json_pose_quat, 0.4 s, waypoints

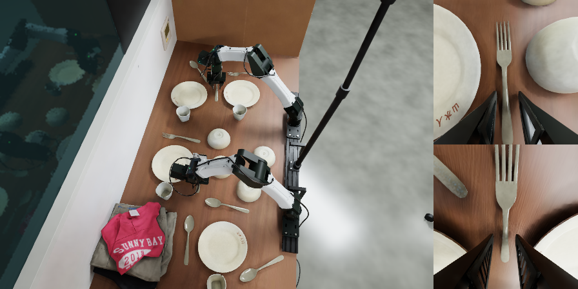R 440 -431 25, 0 0 -100, -99 -13 0, 37. L 427 125 19, 2 -47 -88, -100 -4 0, 37. Camera 255 695 1252, 8 -52 -85, -99 -16 0
{"right": {"position": [0.440, -0.431, 0.025], "rotation": [0.001, 0.751, -0.660, 0.001], "gripper": 0.037}, "left": {"position": [0.427, 0.125, 0.019], "rotation": [0.169, 0.701, -0.671, 0.175], "gripper": 0.037}}

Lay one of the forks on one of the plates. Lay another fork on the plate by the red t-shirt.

{"right": {"position": [0.436, -0.429, 0.017], "rotation": [-0.001, 0.752, -0.659, -0.002], "gripper": 0.036}, "left": {"position": [0.428, 0.125, 0.019], "rotation": [0.162, 0.709, -0.664, 0.175], "gripper": 0.036}}
